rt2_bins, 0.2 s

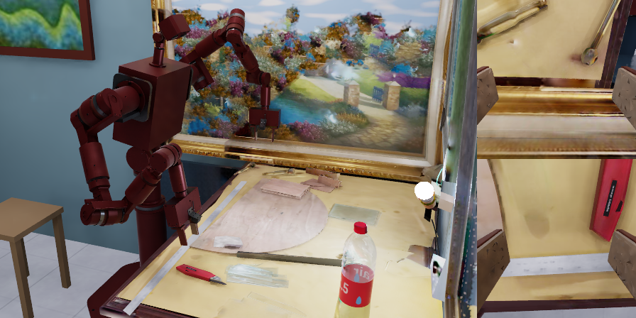R 354 -446 92, 16 1 -99, -6 -100 -2, 65. L 334 419 161, 0 -2 -100, -100 -4 0, 74. Camera 973 -1672 853, -32 88 -34, 94 35 0

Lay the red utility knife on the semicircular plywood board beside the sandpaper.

0 155 101 123 128 142 117 61 128 130 129 128 128 128 0
